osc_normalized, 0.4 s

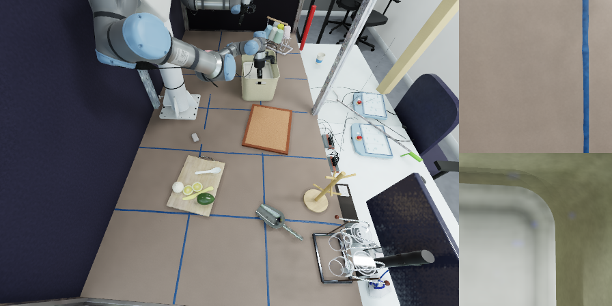R 574 140 133, 11 -24 -97, 5 -97 24, 12. L 404 868 208, -22 1 -98, -7 -100 1, 87. Camera 425 -1094 1037, -3 56 -83, 100 6 0

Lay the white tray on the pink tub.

[-0.005, 0.001, -0.002, 0.000, 0.000, 0.000, 0.42, 0.000, 0.000, 0.000, 0.000, 0.000, 0.000, -0.99]
